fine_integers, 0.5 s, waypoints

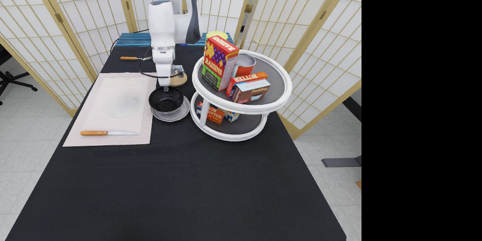R 556 -12 61, 38 2 -93, 93 3 38, 3. Camera 1039 40 459, -61 1 -79, 2 100 0
55627,-1241,6061,19766,20497,4047,321

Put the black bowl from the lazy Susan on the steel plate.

55834,-350,5109,19747,20456,4041,0
